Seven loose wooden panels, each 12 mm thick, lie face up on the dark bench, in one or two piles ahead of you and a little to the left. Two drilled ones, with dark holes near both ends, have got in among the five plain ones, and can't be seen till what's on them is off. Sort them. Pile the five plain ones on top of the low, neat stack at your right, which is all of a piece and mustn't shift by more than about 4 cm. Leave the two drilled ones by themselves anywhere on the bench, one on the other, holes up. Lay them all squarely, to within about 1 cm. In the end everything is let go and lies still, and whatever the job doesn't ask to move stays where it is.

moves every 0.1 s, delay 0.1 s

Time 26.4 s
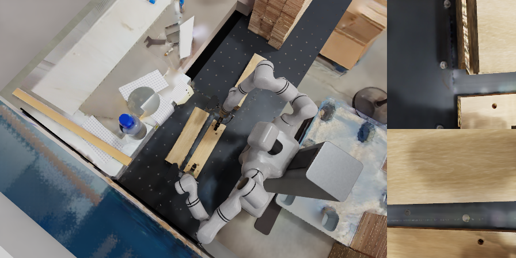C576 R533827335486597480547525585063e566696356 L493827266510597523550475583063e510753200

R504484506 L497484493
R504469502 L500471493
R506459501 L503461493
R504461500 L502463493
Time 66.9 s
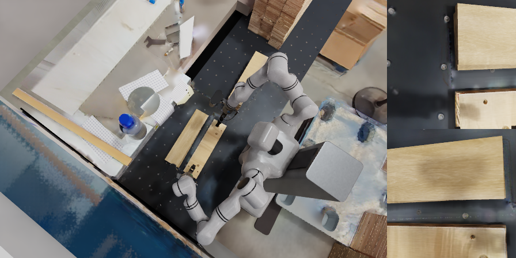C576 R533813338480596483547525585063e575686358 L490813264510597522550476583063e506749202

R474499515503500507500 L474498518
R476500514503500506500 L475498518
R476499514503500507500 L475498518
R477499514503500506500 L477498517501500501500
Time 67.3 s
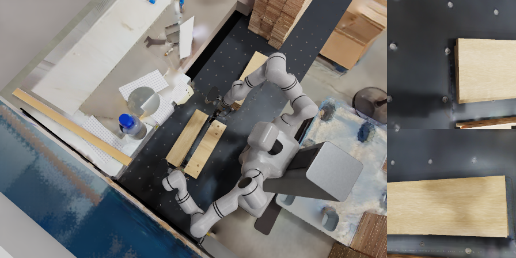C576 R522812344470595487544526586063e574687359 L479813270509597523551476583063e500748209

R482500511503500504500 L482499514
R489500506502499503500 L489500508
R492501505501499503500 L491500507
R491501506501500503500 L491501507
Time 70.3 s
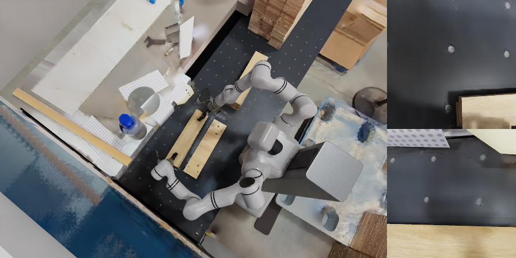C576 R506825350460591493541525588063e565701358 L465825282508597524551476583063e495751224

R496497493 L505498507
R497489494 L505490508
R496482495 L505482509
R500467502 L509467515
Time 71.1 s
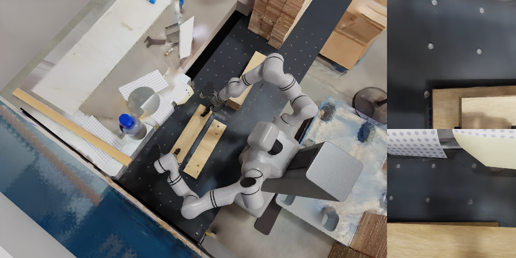C576 R512809354462592493541524588063e575688360 L471809287507598521549478584063e492744227

R513455516499500503500 L524456528504503501500
R508465510 L519467523503503500500
R503474506 L514475518503503499500
R499485500 L510485513503502499500
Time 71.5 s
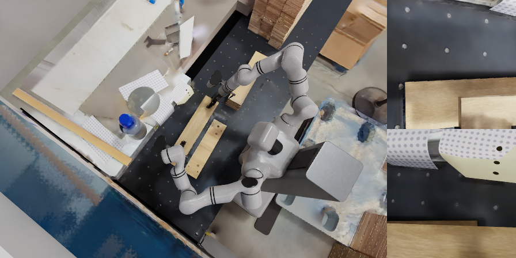C576 R519795361461592493541524588063e589680365 L478795294506598521550479584063e490738233

R496492497 L506492510503501499500
R496496495 L505495508503501499500
R496496495 L505495508503501499500
R495496495 L504496509503502499500
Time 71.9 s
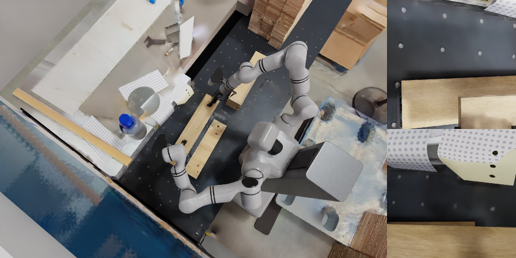C576 R520793362461592493541525588063e591679366 L479794295506598521550479584063e489737234

R495496495 L504496509503502499500
R495496495 L504496508503501499500
R495496495 L505496508503501499500
R495496495 L505496508503501499500
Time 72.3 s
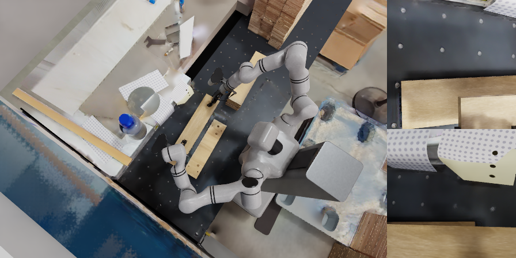C576 R520793362461592493541525588063e591679366 L479793295507598521551479584063e489737234

R495496495 L504496509503501499500
R495496495 L504495509503501499500
R495496495 L504495508503501499500
R495496495 L504496508503501499500
R501496500 L510496514503501499500
R507496506 L516495520503501499500
R516497514 L525496528504503499500
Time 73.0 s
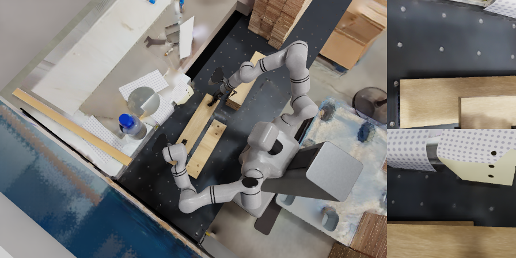C576 R521793363460592493541524588063e593679367 L481793296506598521549478584063e489737235

R521497519 L530496533504503499500
R519497518 L528496531504503498500
R519497518500501501500 L528496532504503498500e499496516
R521497519 L531496533504502499500e500496518
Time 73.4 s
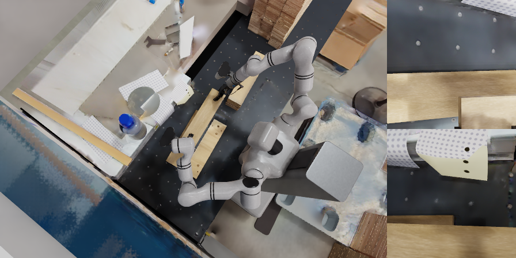C576 R530793372460592493540524588063e602680372 L489793305507597522550477584063e489738241

R524497521 L533494535505503499500
R514497512 L523495526504503499500
R514497512 L523496526503502499500
R519497516 L527496530503501499500
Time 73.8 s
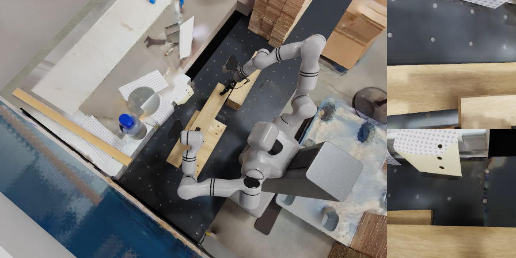C576 R538792380460592494540523588063e611681376 L498793313507597523550476583063e490737248

R524498522 L533495535505503498500
R514498512 L523495526504502498500
R514498511 L523496525504502499500
R519497515 L527496529503501499500
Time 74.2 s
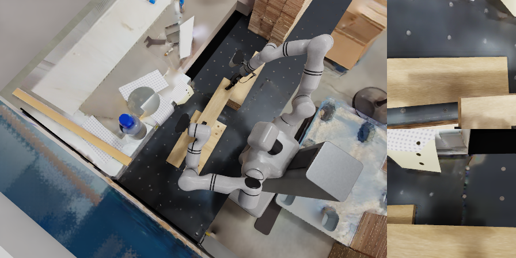C576 R547792389460592494540523589063e619682378 L506793321508597525550475583063e491737256

R525498521 L534495534504502498500
R515498511 L524495525504502498500
R515499510 L523496525503502498500
R519498514499501500500 L527497529503501499500
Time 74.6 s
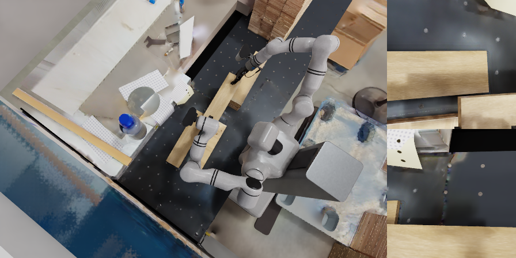C576 R555792397460592495540523589063e625684379 L515793329509596526550473582063e493737264

R525499520 L534495534504502498500
R515499510 L524495524503502498500
R515499509 L523496523503501499500
R519498513 L527497527503500499500
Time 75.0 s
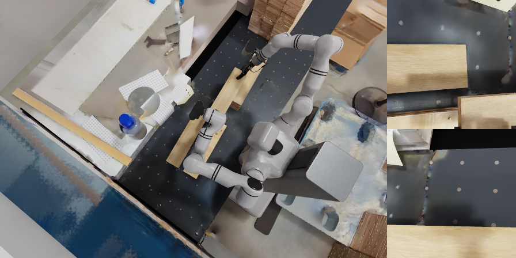C576 R564792405461592496541521589063e629685379 L523793338510596527550472582063e497736272

R524499519 L534496533504502498500
R514499509 L523496523503502498500
R514499509 L523496522503501498500
R518499513 L527496527503500499500
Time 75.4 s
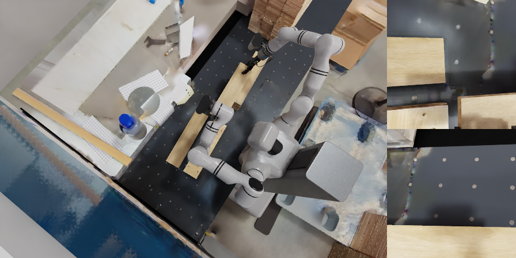C576 R572792414461592497542521588063e631686380 L532793346510595528550470581063e502735280

R524500518 L533496532503501499500
R514501508 L524496522502502499500
R513501508 L523496521503501498500e517501516
R517500512 L526497526503500498500e521500518
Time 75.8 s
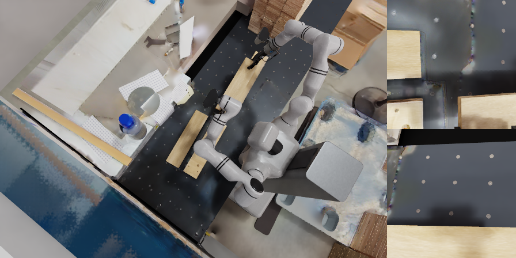C576 R581792422461592497542521588063e631688381 L541793355511595530550469581063e509733287

R522500517 L534497530503501498500
R513501508 L524496521502501499500
R513503508 L523497521502501499500
R516503512 L527499526502501498500
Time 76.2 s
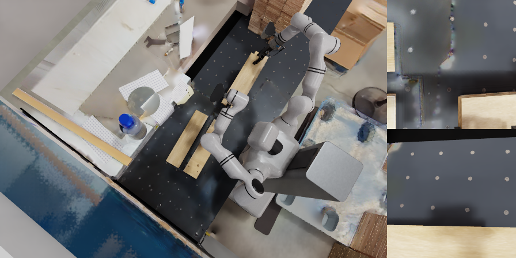C576 R590792430461592497542521588063e630693385 L549793363511595531550468581063e517732294

R520505515498500500500 L531499528503501498500
R516511512 L528505524503501498500
R514516510 L525511523503501498500
R507518502 L517513515
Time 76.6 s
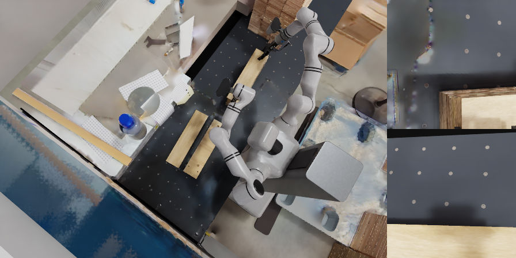C576 R599794439462592498542520588063e629700390 L558795371512594532550466580063e525731298

R499517495 L510511508
R496508497498499502500 L502505500
R499502503 L499499496e486498494
R500499504 L497497492e485495493
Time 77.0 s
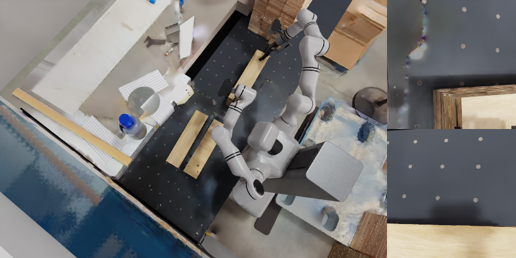C576 R601799440461592496542521588063e629707392 L561799372513594533550465579063e526734299

R502500505 L493495492
R501496502 L494493495
R500492500501501500500 L496490497
R501483499 L500482498
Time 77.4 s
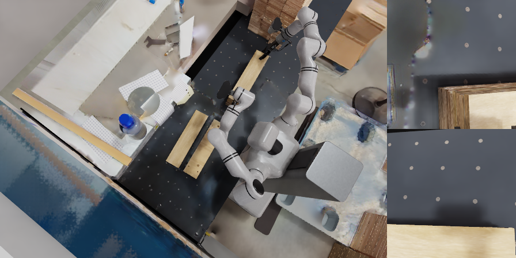C576 R601798441461592495541522588063e628710394 L559798370514593533550464579063e522732297

R504477501502501499500 L503477498
R506478500 L505477498
R506481498502500499500 L505480497
R504489499 L503488498
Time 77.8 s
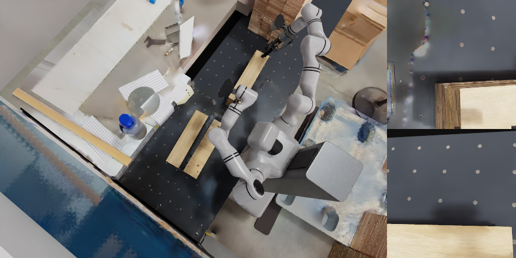C576 R603791440462592497542521588063e629704391 L560790369514593533550464579063e522728297

R501495501 L500495500
hold
hold
R500499502
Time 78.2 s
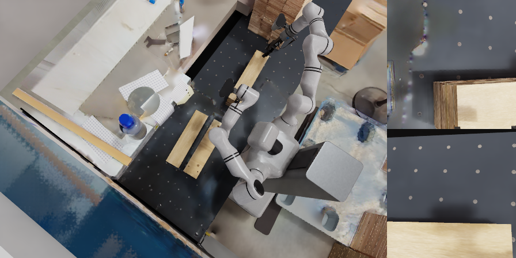C576 R603789440462592497542520588063e630702390 L561789368514593534550464579063e523727297

R500499502
hold
hold
hold
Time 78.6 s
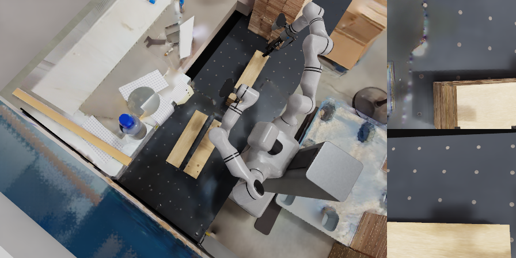C576 R603789440462593498542519588063e630701390 L561788368514593534550464579063e522727297

hold
R495499495 L494499494
R489498490500501500500 L488499489
R480497483 L479500482
R475497478 L474500477499499501500
R477497480500499502500 L476501479
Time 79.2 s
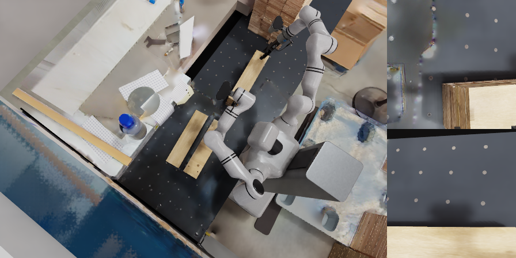C576 R598790435463593498544520588063e630695386 L556788363514593534550464579063e517728294

R478497481 L477501480
R476498479 L474502477499500500500
R472497475 L470501474
R483497485 L481500484
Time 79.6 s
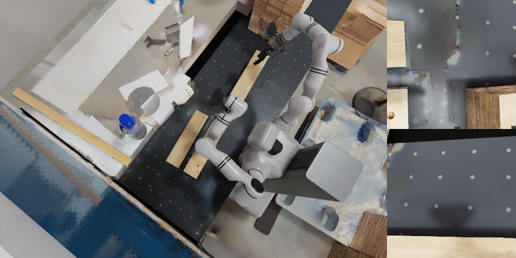C576 R588789426462592497544521587063e632689382 L546788354513594532550466579063e508730287

R483498485 L482501484499499501500
R478499481 L478501479
R471498474499498501500 L471501475
R482497485 L481500484
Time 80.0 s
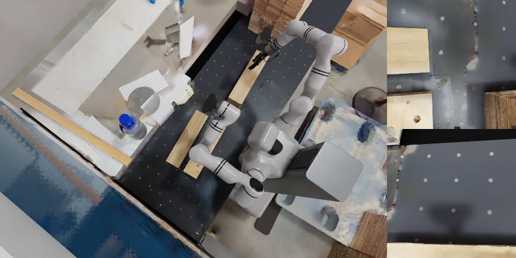C576 R580789418462592497544521587063e633686379 L538788346512594531551467580063e502732280

R483498485 L482500484499499500500e491507486
R478500480 L478500479e489508482
R472499474 L471502474499499501500
R482498485 L482502483
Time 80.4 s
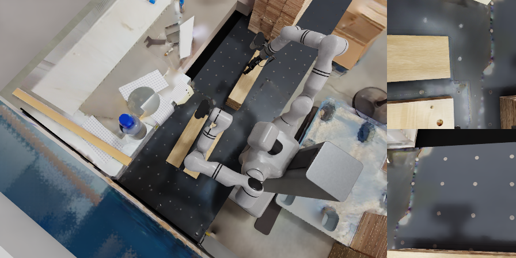C576 R572789410462592496544522587063e633684377 L529788338512594531551468580063e497734272

R482498485 L482501483
R477499480 L478501479499500500500
R472499473 L471502474
R482500483 L482501483
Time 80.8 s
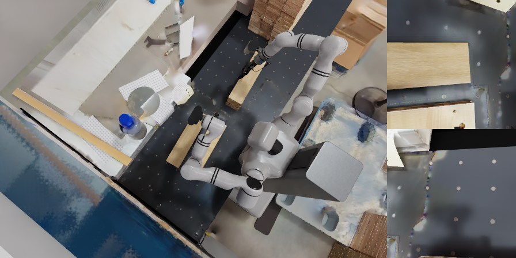C576 R564789403461592497544522587063e631683377 L521788330511595530551469580063e493736264

R482501483500498501500 L482503483499499501500
R477503479 L478503479
R473504472 L472505474
R484503483 L482504483
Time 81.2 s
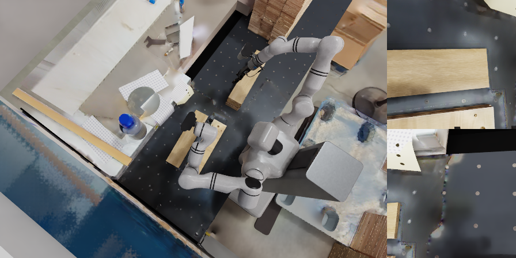C576 R555789395460592496544523587063e628683377 L512789323511595529552470580063e491737255

R484504483500497500500 L482506483498499500500
R478507479 L478507479
R473509472 L473509474
R484506482 L483506483
